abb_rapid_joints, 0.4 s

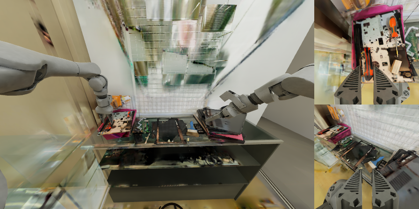R joints -31 -82 7 -114 59 -74 41, 554 -318 229, 50 39 -77, 61 -79 -1, 38. L joints -75 39 143 -61 -147 67 31, 626 422 165, 20 19 -96, 7 -98 -18, 47. Base. Camera 52 26 572, 91 1 -41, 0 -100 -2
T_ROB_R: MoveAbsJ [-30.9,-81.8,7.4,-114.3,59.1,-74.5,41.4], vmax, fine, tool0;
T_ROB_R: g_MoveTo 37.8;
T_ROB_L: MoveAbsJ [-75.2,39.3,142.9,-61.3,-147.2,67.1,30.7], vmax, fine, tool0;
T_ROB_L: g_MoveTo 46.6;
Set_base [0.0,0.0,0.0];

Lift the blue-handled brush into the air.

T_ROB_R: MoveAbsJ [-30.8,-81.8,7.4,-114.3,59.1,-74.5,41.4], vmax, fine, tool0;
T_ROB_R: g_MoveTo 38.2;
T_ROB_L: MoveAbsJ [-76.8,37.4,146.9,-61.0,-148.0,66.9,27.8], vmax, fine, tool0;
T_ROB_L: g_MoveTo 48.3;
